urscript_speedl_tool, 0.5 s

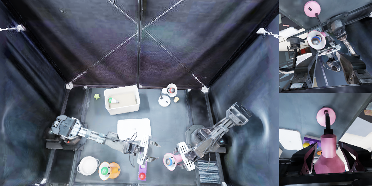R 257 1044 64, -27 96 -8, 29 0 -96, 61. L 127 934 91, 79 61 -5, 23 -23 95, 52. Camera 1230, 2 90 44, 100 -3 0

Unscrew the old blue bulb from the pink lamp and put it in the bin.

speedl(in_tool([-0.001, 0.000, 0.029, 0.00, 0.00, 0.00]), a=5) # right
rq_move(2) # right
speedl(in_tool([0.000, 0.000, 0.000, 0.00, 0.00, 0.00]), a=5) # left
rq_move(41) # left
